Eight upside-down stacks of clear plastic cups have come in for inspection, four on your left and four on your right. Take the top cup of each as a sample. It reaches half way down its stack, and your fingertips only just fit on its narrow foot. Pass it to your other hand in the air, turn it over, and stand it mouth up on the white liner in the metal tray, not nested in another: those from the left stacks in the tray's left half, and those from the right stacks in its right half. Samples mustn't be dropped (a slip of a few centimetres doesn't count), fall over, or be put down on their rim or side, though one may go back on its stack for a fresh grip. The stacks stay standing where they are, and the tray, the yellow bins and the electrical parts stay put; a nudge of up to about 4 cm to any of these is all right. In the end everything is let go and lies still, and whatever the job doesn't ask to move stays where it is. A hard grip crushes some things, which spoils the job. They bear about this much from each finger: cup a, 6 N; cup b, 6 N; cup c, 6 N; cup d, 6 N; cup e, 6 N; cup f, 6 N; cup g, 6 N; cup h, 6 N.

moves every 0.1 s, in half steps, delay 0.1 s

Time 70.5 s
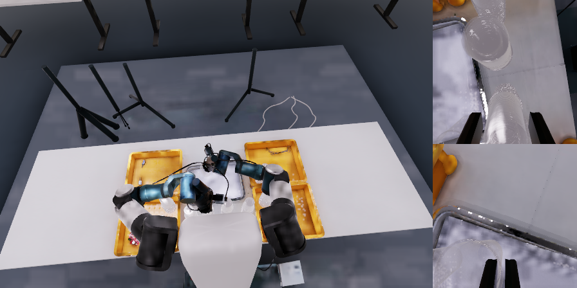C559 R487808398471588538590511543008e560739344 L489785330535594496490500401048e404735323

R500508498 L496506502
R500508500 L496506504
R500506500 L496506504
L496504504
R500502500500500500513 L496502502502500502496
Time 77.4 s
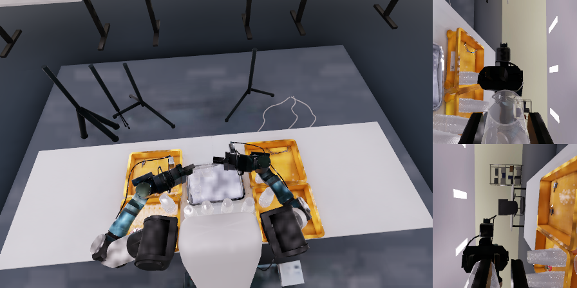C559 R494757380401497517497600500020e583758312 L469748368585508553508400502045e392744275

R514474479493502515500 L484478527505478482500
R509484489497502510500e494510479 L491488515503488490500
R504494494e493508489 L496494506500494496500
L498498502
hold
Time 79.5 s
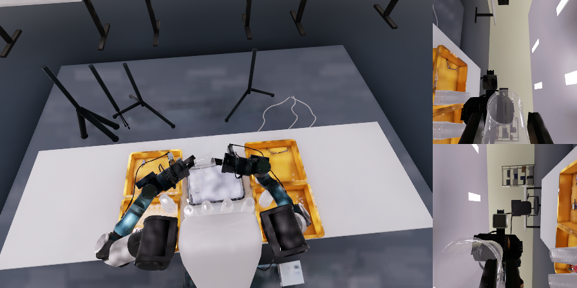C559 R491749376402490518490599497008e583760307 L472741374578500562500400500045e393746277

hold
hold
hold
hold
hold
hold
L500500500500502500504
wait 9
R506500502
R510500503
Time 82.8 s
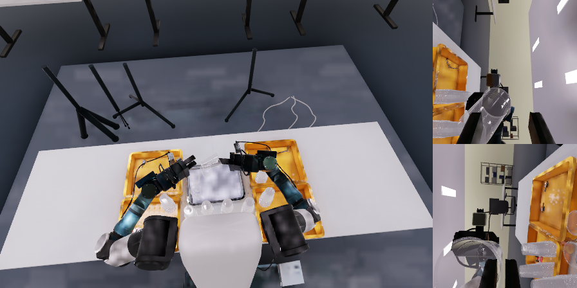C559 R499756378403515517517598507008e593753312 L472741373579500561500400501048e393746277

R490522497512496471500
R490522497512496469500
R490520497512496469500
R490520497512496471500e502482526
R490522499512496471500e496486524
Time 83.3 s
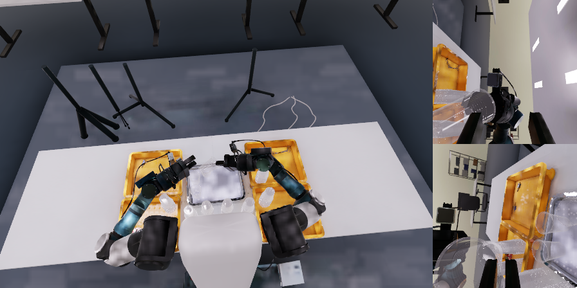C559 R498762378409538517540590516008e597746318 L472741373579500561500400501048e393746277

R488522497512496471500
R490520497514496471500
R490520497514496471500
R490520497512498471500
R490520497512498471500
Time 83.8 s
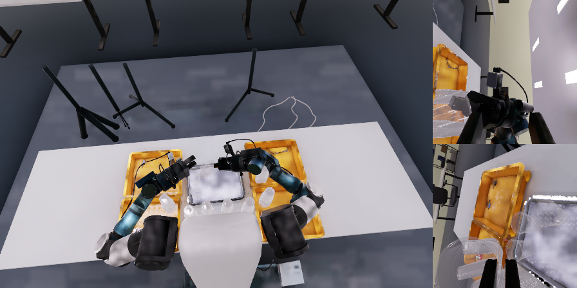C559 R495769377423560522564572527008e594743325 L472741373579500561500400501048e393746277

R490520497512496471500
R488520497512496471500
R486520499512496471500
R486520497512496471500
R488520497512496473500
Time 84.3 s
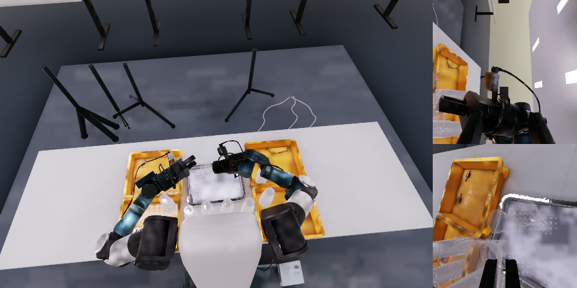C559 R494775377440575527579550535008e588741332 L472741373579500561500400501048e393746277

R488520497510496473500
R488520497510498471500
R488520499512498471500
R488522499512496471500
R488522499510496475500
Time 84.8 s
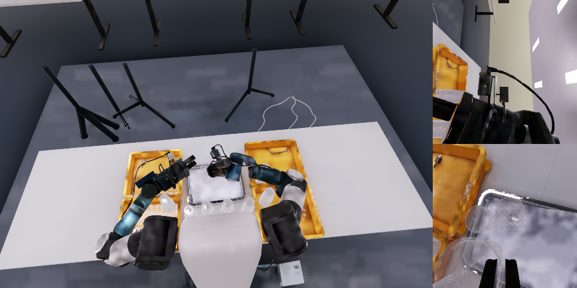C559 R492781377461585534588524541008e578740339 L472741373579500561500400501048e393746277

R488520499508498481500
R490522499505500488500
R488522499
R490522499
R492524497
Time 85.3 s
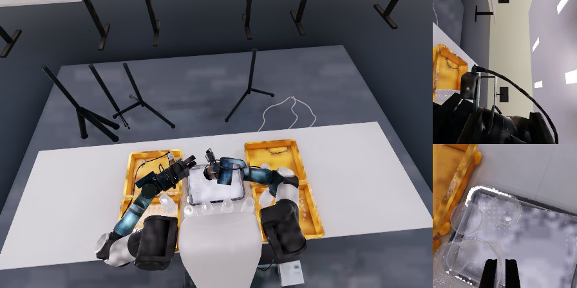C559 R489787377471588539590511543008e571741341 L472741373579500561500400501048e393746277

R496526498
R498528498
R500528498
R500528498
R500526498
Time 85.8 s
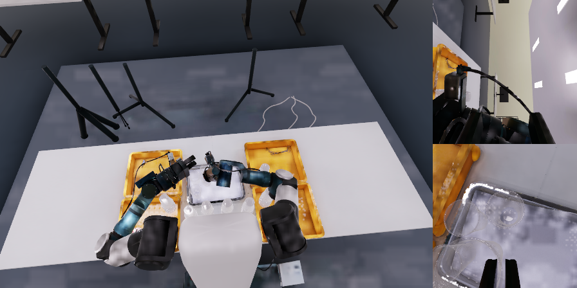C559 R489793377471588538590511542008e570744339 L472741373579500561500400501048e393746277

R500526498e495518486
R500526498e495518486
R500526498
R500526500
R500528498
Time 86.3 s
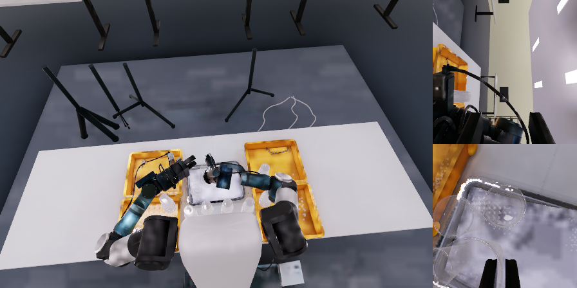C559 R489799377471588539590511542008e569746336 L472741373579500561500400501048e393746277

R500526498
R500526498
R500528498
R500528498
R500526498
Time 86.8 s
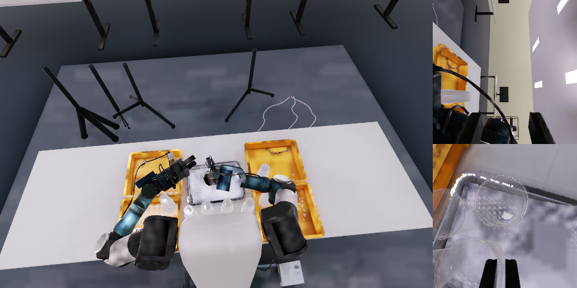C559 R489805377471588538590511542008e569748335 L472741373579500561500400501048e393746277

R500526498
R500520498
R500514498
R500508498
R500504498
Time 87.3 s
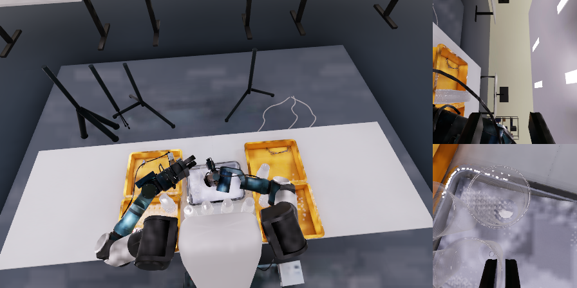C559 R489810377471588538590511542008e568750333 L472741373579500561500400501048e393746277

R500502498500500498513
R500502498500500498513
R500502498500500500507
hold
hold
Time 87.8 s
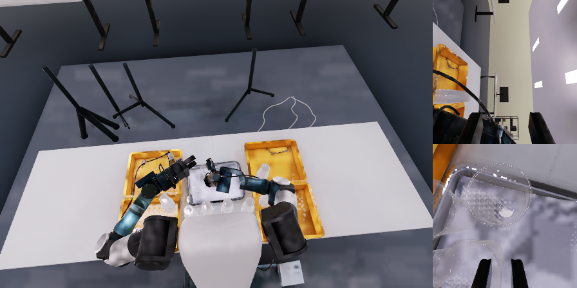C559 R489810377471588538590511543019e568750333 L472741373579500561500400501048e393746277

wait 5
R500462500
R500424502
R495436508
R498474506
R500494502
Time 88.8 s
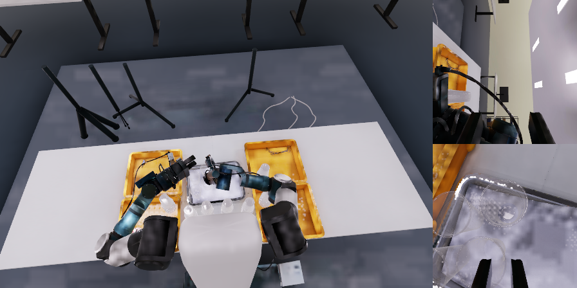C559 R489801377471588538590511542019e569747336 L472741373579500561500400501048e393746277

R498496502
R498496502
R500496502
R500496502
R500496502
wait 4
R504494494500494498500
R509488487500490498500
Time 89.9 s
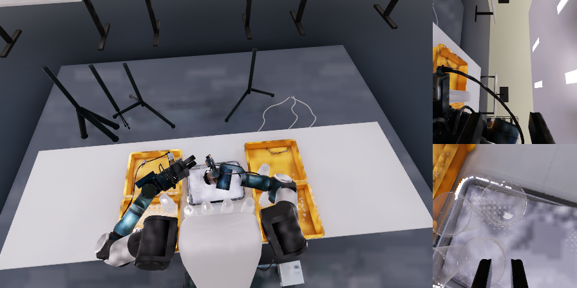C559 R489800376471588538589510544019e571746336 L472741373579500561500400501048e393746277

R520476473502478498529
R529468460502470496529
R536466455500466496517
R536464451500464496500
R538462453502466496500
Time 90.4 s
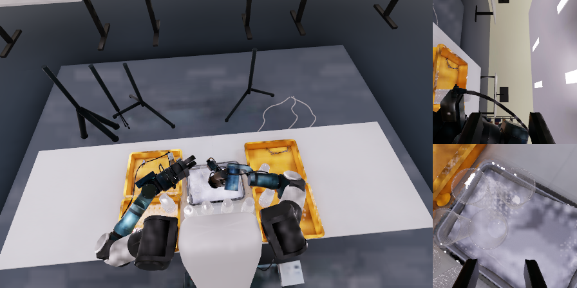C559 R495792368465588531577508564047e580741337 L472741373579500561500400501048e393746277

R536460453500464496500
R536460453500464494500
R536458457502466496500
R534460456502464496500
R533464458502464496500
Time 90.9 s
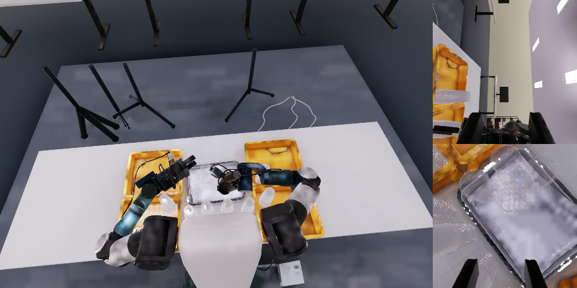C559 R505781354460590518549504587048e594730336 L472741373579500561500400501048e393746277

R527474468502468496500e529476490
R520486477502470496500e521484490
R513496483500480498500
R513500485500478498500
R514500481500468496500
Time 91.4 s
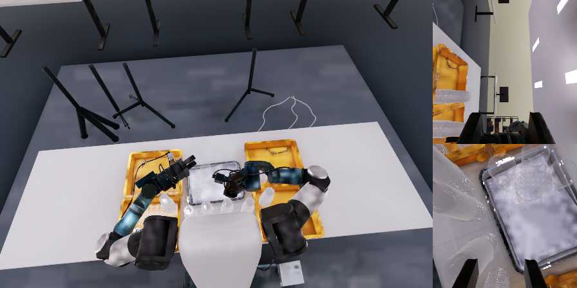C559 R510777348459591510527502596048e599724335 L472741373579500561500400501048e393746277

R509502489500480496500
R509502491500482498500
R511502485500474498500
R511502491500480496500
R509502491500482496500
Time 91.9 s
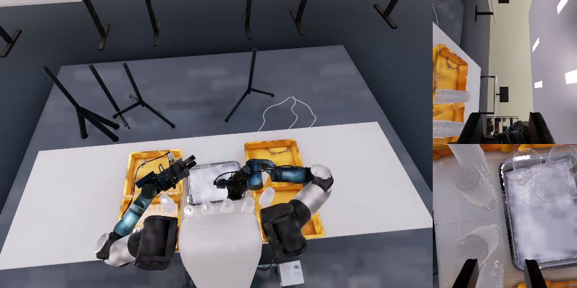C559 R512777344460592500503501600048e602721334 L472741373579500561500400501048e393746277

R509502489500480498500
R511504489500480498500
R509504493500486498500
R506502494500488498500
R507502492500486498500
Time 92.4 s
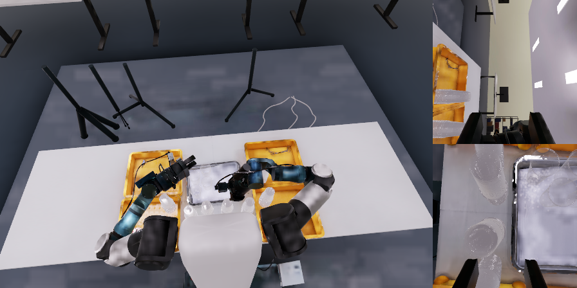C559 R514777341462592495486500599048e602719335 L472741373579500561500400501048e393746277

R507502492500486496500
R507502492500488496500
R504502494500490498500
R504502494500492500500
R504502496500492500500
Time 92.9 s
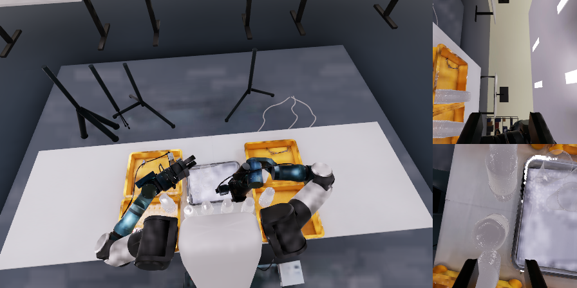C559 R516777339464593492476500597048e602718335 L472741373579500561500400501048e393746277

R504502494500492498500
R504502494500492498500
R502502494500492498500
R502502496498494498500
R502502494498492500500
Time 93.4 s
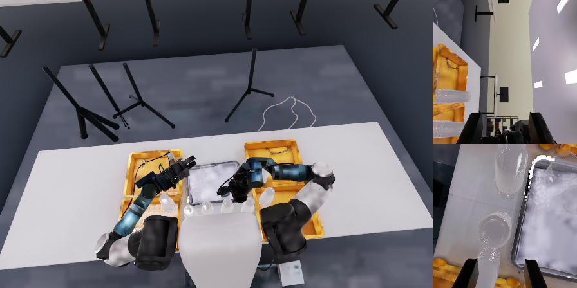C559 R517777338466594489469500595048e602718335 L472741373579500561500400501048e393746277

R502502496500492500500
R504504496500494500500
R504504494500494498500
R504502494500494498500
R502502494500492500500
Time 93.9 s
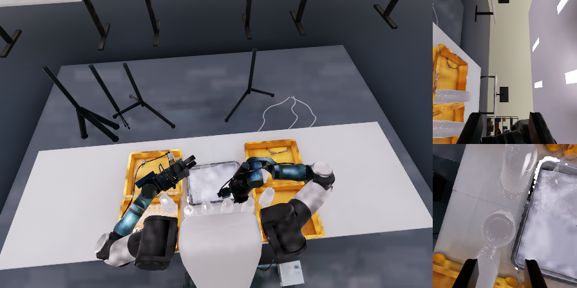C559 R517777337467594488464499593048e602717335 L472741373579500561500400501048e393746277

R502502494498492500500e498510498
R502502494
hold
hold
hold
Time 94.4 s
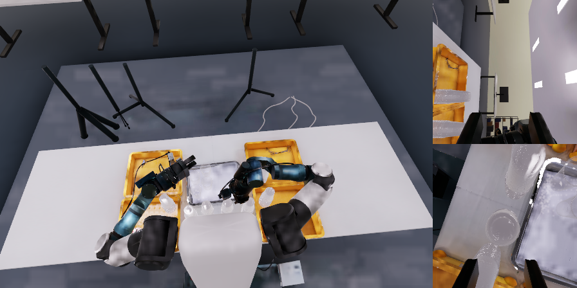C559 R518777336468594486460500592048e601719336 L472741373579500561500400501048e394747278

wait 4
R496502500 L502504500
R492504497 L502508502500502500500
R484506495 L506514502500506498500
R481508490500498498500 L508518505500510496500
R479510490 L506520506500510496495
R479510492 L506520506500510496495
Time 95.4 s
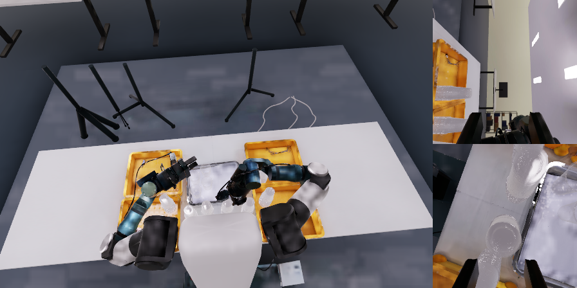C559 R514779335469594486459500591048e598722337 L473745374583499556498400500046e397751279

R479508492 L506520506500510496495
R479508492 L506520506500510496495
R479510490 L508520507500510496495
R481510490 L508522505498510496495
R479508492 L508522505498510496495
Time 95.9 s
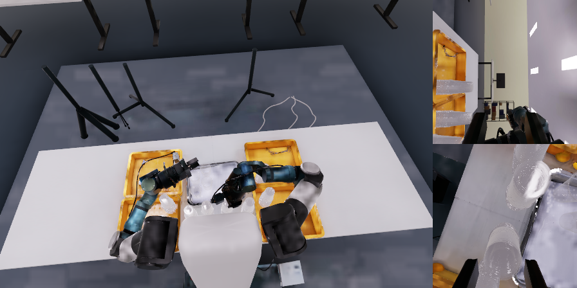C559 R509781332469594486459500591048e593725339 L475750375587496549495400500038e402755282

R479508492 L508522505500512498495
R483510493 L508520505500512498495
R486514495 L508520507500510496495
R494518498 L508522505498510496495
R502518500 L508520505498510496495
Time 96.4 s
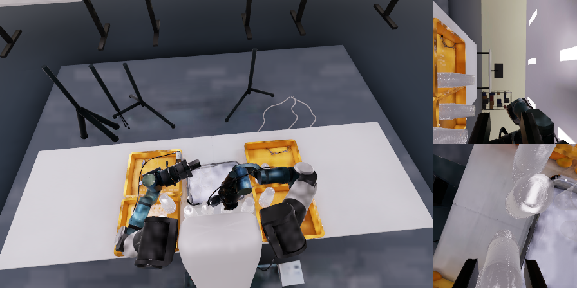C559 R505784331469594486459500591048e589729340 L477756376592493539492400501029e406757288

R504514500 L506514502500506498495
R504510500 L506512502500506498495
R504510500 L506514502500508498495
R504510500 L506514504500506498500
R502506502 L504510502498504498500
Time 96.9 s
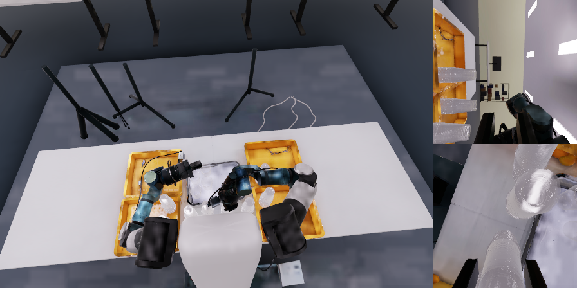C559 R505786331469594486459500591048e589730340 L478759377594491533491400501022e409758292

L504510500498504498500
R502502500502500500495 L502506500
R502500500502500500495
hold
hold
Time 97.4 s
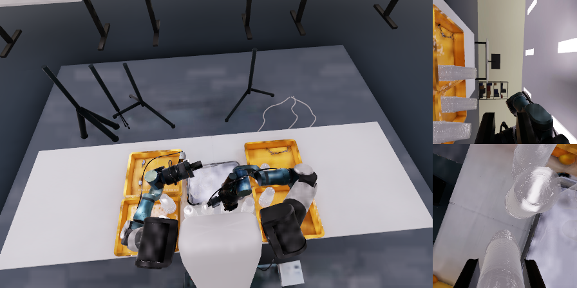C559 R505787331469594486459500591045e589730340 L479761377594491531489401502022e410759294

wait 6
R500490500 L500488500
R500478500 L500478500
R498472502 L500472500
R498470504 L498472502
R498482504 L498484502
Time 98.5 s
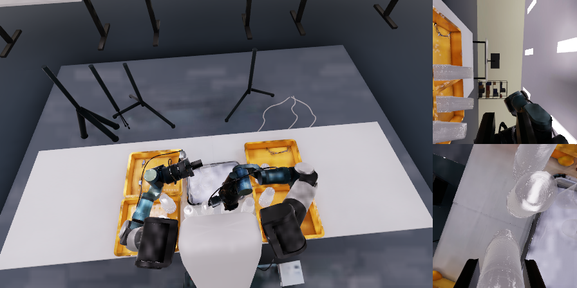C559 R505782330469594486459500591045e589728340 L479756377595490531489401502022e409758294

R498492504e500506498 L498496500
hold
hold
hold
hold
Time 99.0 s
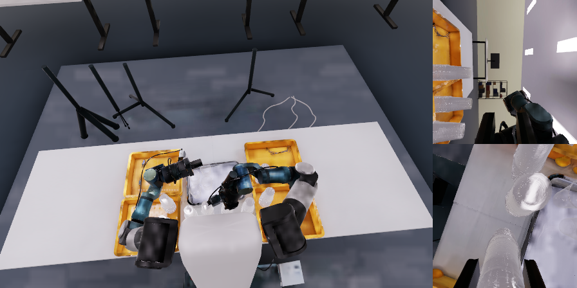C559 R505781331469594487460500591045e589727341 L479755377595490531489401502022e408757294

R498482500
R500466500
R500434502
R500410504
R497412508
R499428508
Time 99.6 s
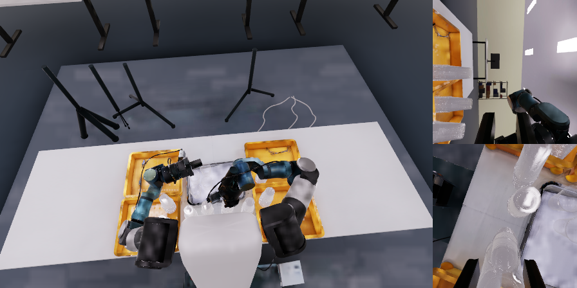C559 R505767330469594485459501591045e588722344 L479755377595491531489401502022e408757294

R501460508496508498500
R501484512490516497500
R503496518482526495500
R504498520481532492500
R504500520478532494500
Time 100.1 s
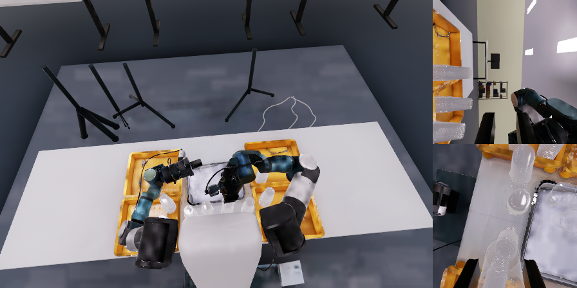C559 R505760333470593481475512596045e588717346 L479755377595491531489401502022e408757294

R504500520476532496500
R504500522476534496500
R504500520476534498500
R504500520476534500500
R504500522478534500500
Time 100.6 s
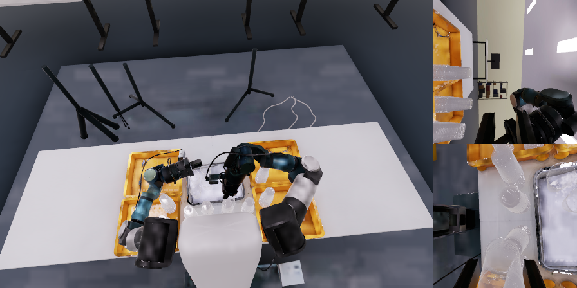C559 R506760338464589470504533594045e590719344 L479755377595491531489401502022e408757294

R504500522478532502500e515520483
R504500520476532504500e518522481
R505500518475534506500
R504500520477534506500
R504500522477532506500
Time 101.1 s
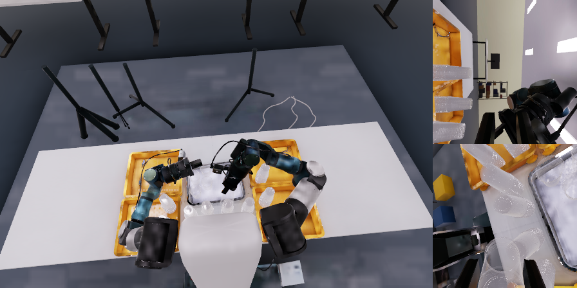C559 R507759342453581465526551582045e595722340 L479755377595491531489401502022e408757294

R504500520477532508500
R504500522479534510500
R506502523479534510500
R506500521479534512500
R506500521481534513500
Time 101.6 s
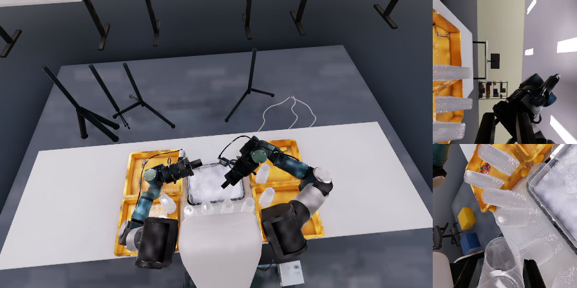C559 R507759347435569467541568561045e601725333 L479755377595491531489401502022e408757294

R506502523481534515500
R504502520483532515500
R506502521483532515500
R506500521485532517500e520526453
R506500521484534519500e518528449
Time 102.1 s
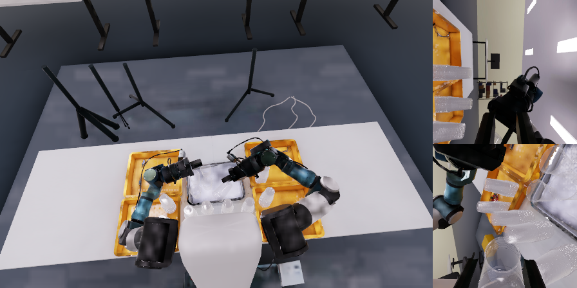C559 R508759353417553481545583534045e608729322 L479755377595491531489401502022e408757294

R503500518486534521500
R505500518488532521500
R505500518488532521500
R504496520490532521500
R504494520490532521500
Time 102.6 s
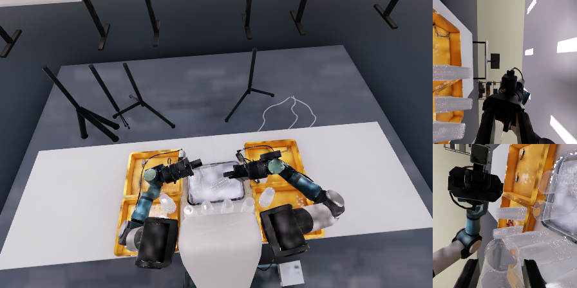C559 R508758359407536501536592515045e611735310 L479755377595491531489401502021e408757294

R506486527492532521500
R508482531492532523500
R507476537496532524500e487534457
R507474537496532524500
R507472537498532524500
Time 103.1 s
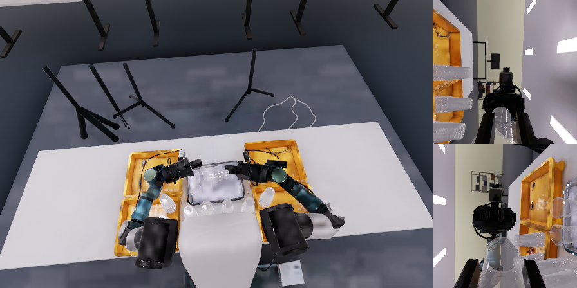C559 R510753367405517527518598502045e610742299 L479755377595491531489401502021e408757294

R509474537500532524500
R508478531500526520500
R506482525501520516500
R503490514501512508500
R502498504500506502500
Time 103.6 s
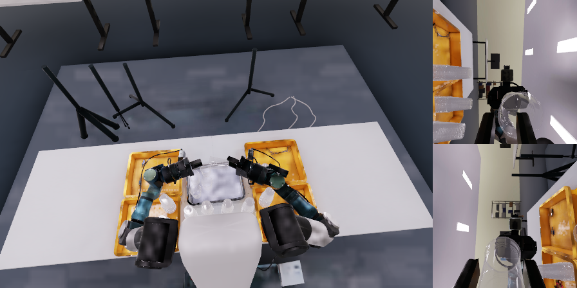C559 R512747375413501549501600500045e605748292 L479755377595491531489401502021e408757294

hold
hold
hold
hold
R494496500 L506494498
R488490501 L512490499
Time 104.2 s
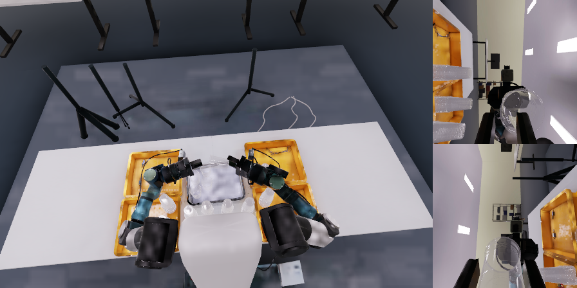C559 R512747375414501550500600499045e606748293 L479755377594491531489401502021e408757294

R474478504 L525482494
R463472505 L535476491
R470474504e516468551 L531480490
R478482500e509472539 L521488494
R490490501 L510494497
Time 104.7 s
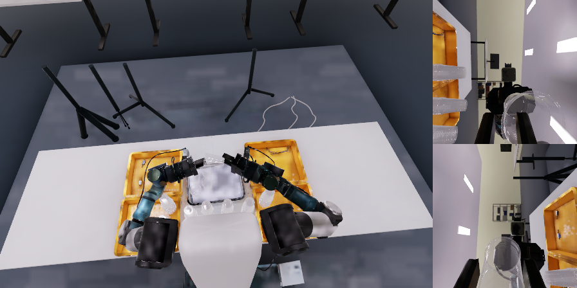C559 R506743376414501551500600498045e609742302 L485751376594491532489401502021e408757294

R496496500 L504498498
L502500500500500500487
L502500500500500500487
Re504494504 L502500500500502500494
Re504494506
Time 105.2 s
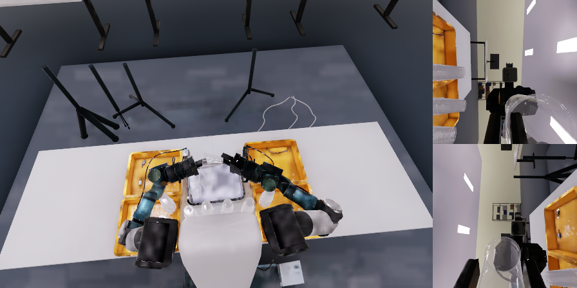C559 R505742376413501550500600499045e610740304 L485750376594491531489401502009e408757294

hold
hold
hold
hold
hold
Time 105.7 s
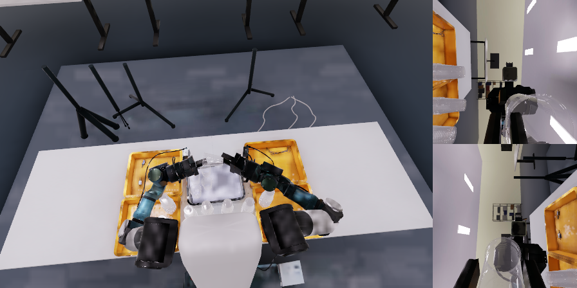C559 R505742376413501550500600499045e610740304 L485750376595491531489401502008e408757294

hold
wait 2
R500500498500500500504e491518489
Re491518489
hold
hold
